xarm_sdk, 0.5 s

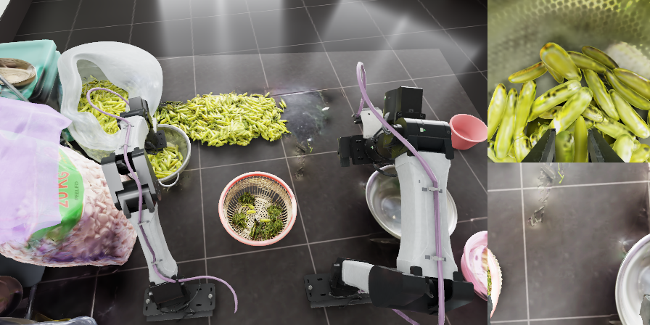R 274 -271 310, 46 0 -89, 1 -100 0, 90. L 498 335 65, 22 8 -97, 19 -98 -3, 19. Camera -81 35 892, 52 -2 -86, -7 -100 -2
right.set_servo_cartesian([274.0, -270.6, 309.6, -179.9, -27.3, 0.5])
right.set_gripper_position(850)
left.set_servo_cartesian([497.7, 334.8, 65.3, -178.0, -13.4, 10.2])
left.set_gripper_position(180)

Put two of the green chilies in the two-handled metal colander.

right.set_servo_cartesian([274.0, -270.6, 309.8, -179.9, -27.3, 0.5])
left.set_servo_cartesian([500.0, 333.1, 51.6, -179.8, -12.9, 10.7])
left.set_gripper_position(242)
